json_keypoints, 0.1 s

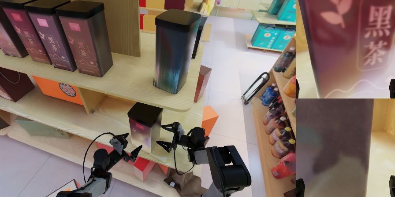R 324 -49 79, 31 95 -1, 95 -31 -2, 97. L 286 97 81, 71 -70 -1, -70 -71 1, 98. Camera -121 29 794, 70 -1 -71, -1 -100 0
{"right": {"points": [286.1, -163.4, 80.1, 268.0, -31.0, 80.4, 379.4, -67.8, 78.4]}, "left": {"points": [200.5, 181.2, 82.5, 244.7, 55.0, 81.8, 327.5, 139.3, 80.5]}}

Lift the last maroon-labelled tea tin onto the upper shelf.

{"right": {"points": [282.9, -163.7, 81.7, 264.2, -31.3, 81.7, 376.5, -68.2, 80.1]}, "left": {"points": [200.0, 181.2, 81.1, 244.0, 54.8, 79.5, 326.9, 139.0, 77.1]}}
